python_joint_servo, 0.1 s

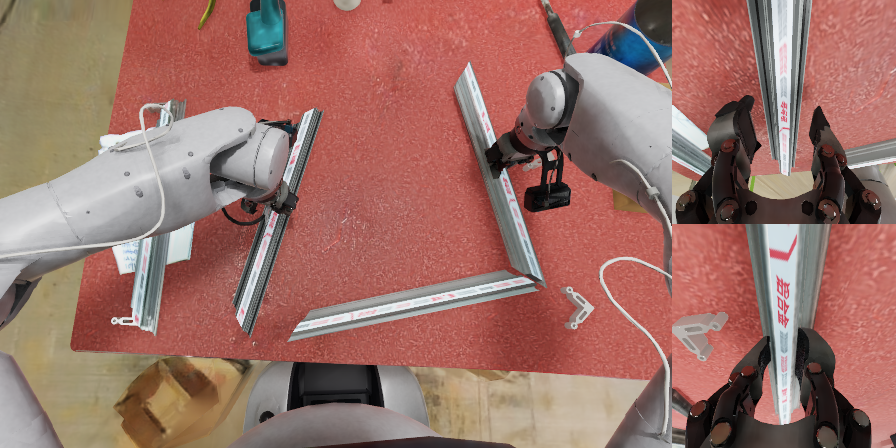R joints 41 -71 -80 -69 -118 4 -54, 505 -331 42, -1 0 -100, -17 98 0, 25. L joints -22 -65 24 -88 -29 36 -65, 433 106 61, 0 0 -100, -31 -95 0, 52. Camera 234 -2 753, 22 -1 -97, -4 -100 0
right.servo_j([0.707, -1.233, -1.405, -1.202, -2.063, 0.074, -0.948])
right.gripper.move(0.025)
left.servo_j([-0.392, -1.130, 0.427, -1.540, -0.513, 0.637, -1.134])
left.gripper.move(0.052)

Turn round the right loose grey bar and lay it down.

right.servo_j([0.694, -1.237, -1.405, -1.193, -2.066, 0.071, -0.934])
right.gripper.move(0.011)
